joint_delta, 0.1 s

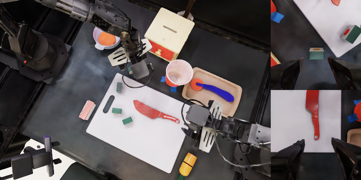R joints 1 -21 54 0 24 0, -13 -156 107, -1 53 -85, 100 4 1, 52. L joints 19 9 23 -9 53 63, 109 106 65, -9 -14 -99, -78 63 -2, 48. Camera -118 -12 717, 21 10 -97, 42 -91 0

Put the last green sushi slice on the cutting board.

R500500500500500500501 L494518518494465502501
